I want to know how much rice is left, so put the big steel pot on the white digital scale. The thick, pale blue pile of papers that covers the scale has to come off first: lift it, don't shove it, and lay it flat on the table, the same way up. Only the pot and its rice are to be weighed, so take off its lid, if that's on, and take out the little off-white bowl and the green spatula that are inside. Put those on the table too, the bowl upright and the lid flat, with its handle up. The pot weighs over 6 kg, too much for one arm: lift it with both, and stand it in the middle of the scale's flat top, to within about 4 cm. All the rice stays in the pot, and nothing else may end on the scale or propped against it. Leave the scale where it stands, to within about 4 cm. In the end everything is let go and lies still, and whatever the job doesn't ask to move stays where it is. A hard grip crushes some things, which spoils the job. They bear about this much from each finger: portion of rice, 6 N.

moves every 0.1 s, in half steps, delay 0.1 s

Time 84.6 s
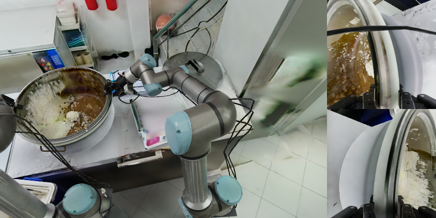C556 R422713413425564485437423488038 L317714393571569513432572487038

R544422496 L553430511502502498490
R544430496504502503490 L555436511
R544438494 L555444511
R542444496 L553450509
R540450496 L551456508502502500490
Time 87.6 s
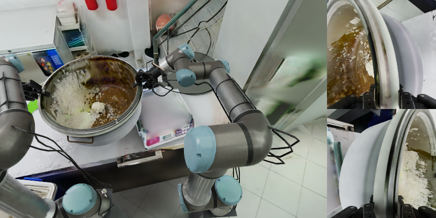C556 R464697412424564490437423492038 L358698399572569509432572491038

R541486498 L553490509502502498490
R543486498504504503490 L555490509
R539486498 L549490508
R539488498 L551490508
R539488498 L551488508502502498490
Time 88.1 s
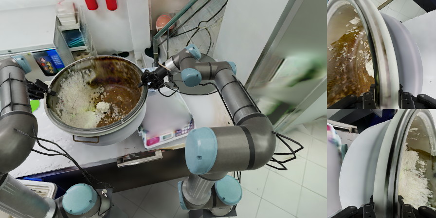C556 R471697412423564492437423493038 L364698400572569508431572492038

R541488498 L553488509
R543488498 L553488511
R543488498502502502490 L555488511502502498490
R539488498 L549488510
R539490498 L551488510502502498490
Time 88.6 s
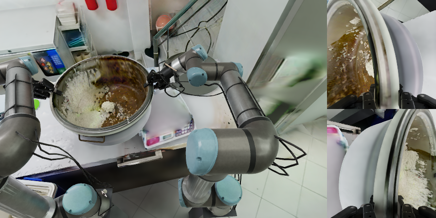C556 R478697412423564492437423493038 L371697401572569507431572493038

R539490498 L551488508
R541490498502502502490 L553488509502502498490
R543490498 L553488509
R543490498 L555488509502502498490
R545490499502504502490 L555488509
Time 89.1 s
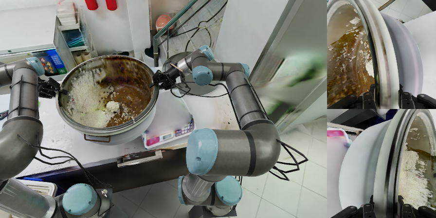C556 R485697412423563493437423494038 L378697402572569506431572493038

R545490499 L555488509502504498490
R539490500 L549488508
R539490500 L549488508
R539490500 L549488508
R541490500 L551488508
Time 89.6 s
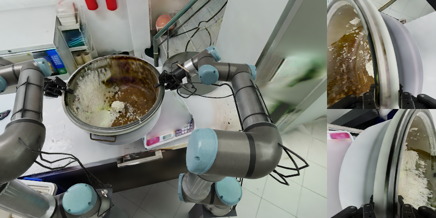C556 R491697412423563494437422495038 L384697403572569505431572494038

R539492500502502500490 L551488508504502499490
R541490500 L551488510
R541490500 L553488511
R543490498504504501490 L553488509
R543490498 L555488509502502498490
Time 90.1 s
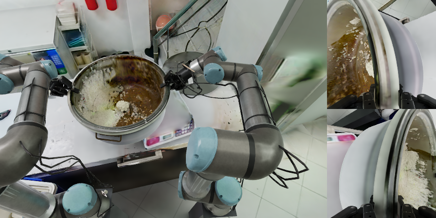C556 R498697411423563494437423496038 L391697404572569505431572495038

R545490499 L555486509
R539492500 L551488508
R539492500 L551488508
R541492500502502502490 L551488508502502498490
R543492500 L553488509
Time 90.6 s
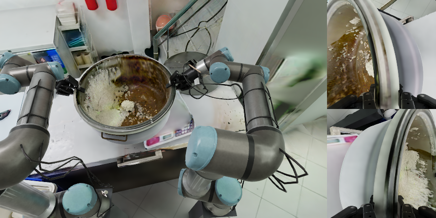C556 R505697411423563496437423496038 L398697405572570504430572496038

R543490500 L555486509
R545490501 L555486509502504498490
R545490499502504502490 L556486507
R545490499 L558486507
R539490500 L550488506
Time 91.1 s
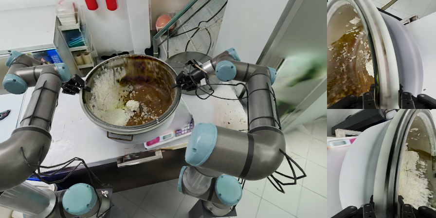C556 R512697411422563496437422497038 L405697406571570503430571497038

R538490502 L550488506
R538492502 L549488508
R541490500 L553486509502502498490
R543492500502502500490 L555486509
R545492501 L556486507
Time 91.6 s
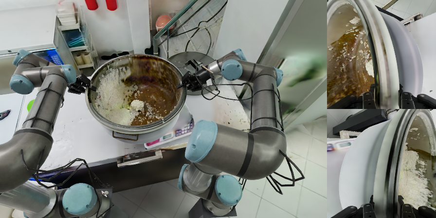C556 R520697411422563497437422498038 L412697407571570503430571497038

R545492501 L558486507502504498490
R545494501502504500490 L558486507
R538492502 L550488506
R538494502 L550488506
R538492502 L550488506
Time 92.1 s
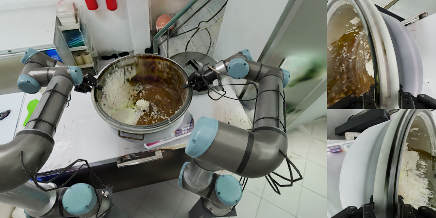C556 R527698410422563498437422499038 L419697408571570502430571498038

R541492500 L554488507503504496490
R541492500 L552488506
R541492500502502502490 L554488507
R543492500 L554486507
R543492500502504500490 L556486507
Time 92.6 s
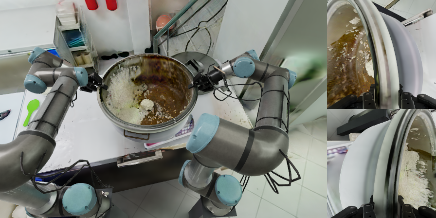C556 R533697410422563499437422499038 L426697409571570501430571499038

R545494501 L556486507
R545494501 L556486507503504496490
R540494502 L552486506
R538494502 L552488506
R538496502500502500490 L550490506
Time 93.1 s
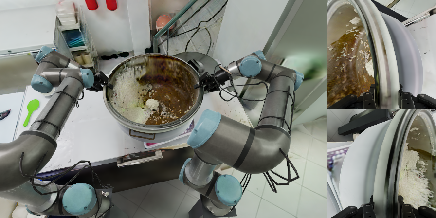C556 R540697410422563500437422500038 L433696410571570500430571500038

R529496500 L542490504
R529498500 L540494504
R524498501 L538494504
R524498501 L536496503
R522500500 L534498505
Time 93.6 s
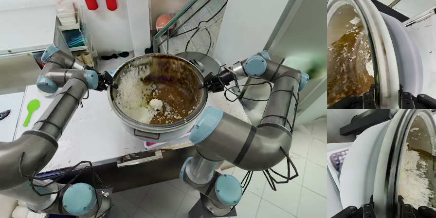C556 R545698410422563500437422500038 L438697410571570500430571500038

R520500500 L532498504503502496490
R518502502500502500490 L530500504
R516502501 L528500504
R512500502 L524498503
R510500502 L522498502
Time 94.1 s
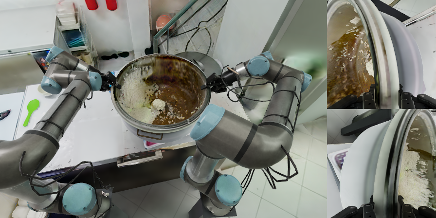C556 R548699410423563501437423501038 L441698411571570500430571501038

R508502502 L520498502
R508502502 L518498502
R506502501 L518498502
R506502501 L518498502501502496490
R504502501 L516498501
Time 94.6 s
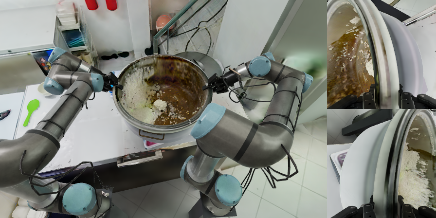C556 R551700410423563501437423501038 L443699411571570500430571501038

R504502501 L514498501
R502502500 L514498501
R502502502 L512498500
R500502502 L512498500
R500502502 L512496500
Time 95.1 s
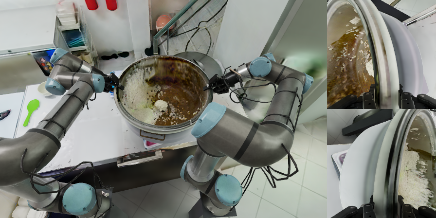C556 R551701410423563501437423501038 L444701411572570499430572501038

R500502502 L512496500
R500502502 L512496500
R500502502 L512496500
R498502502 L510496500
R498502502 L510498500
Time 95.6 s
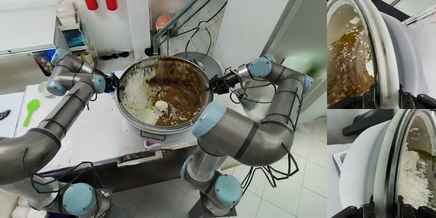C556 R552702410423563501437423501038 L445702411572570499430572501038

R498502502 L510498500
L510496502
L510494502
L508492502
R496496501 L508492500
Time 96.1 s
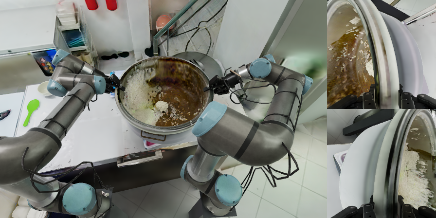C556 R552703410423563501437423501038 L445703411572570499430572501038

R496496501 L508490500
R496496501 L508490500
R496496501 L508490500
R496496501 L508490500
R496496501 L508490500
R496498501 L508492500
R496500501 L508496500
R498502502 L506498501
R498502502502502500490 L506500501
L506498501
R498502502 L506498501
L506498501
L506496501
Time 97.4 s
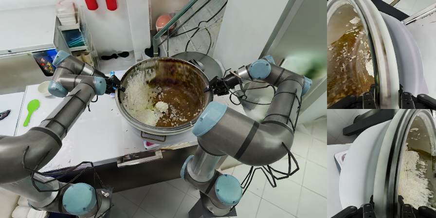C556 R552704410423563501437423501038 L445704411572570499430572501038

R498498502 L506496501
L506496501
R498498502 L504498501
L504498501
R497498504500500498490 L504498501
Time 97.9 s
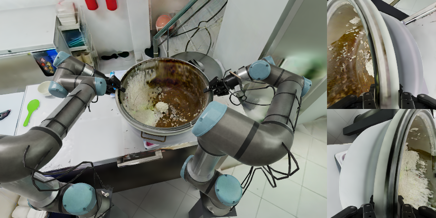C556 R552705410423563501437423501038 L445705411572569499431572501038

R497498504 L504498501
R497498504 L504496501
R498500502 L504496501
L504496501
L502496500
